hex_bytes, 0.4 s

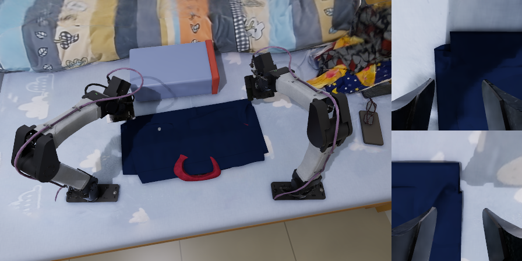R 244 896 600, -7 88 46, 99 -1 17, 55. L -313 889 500, -9 88 47, 99 1 17, 56. Camera 983, -2 90 44, 100 2 0

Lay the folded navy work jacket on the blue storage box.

73680F99B7F47C28085C872B7F39B980B7BE8065B6
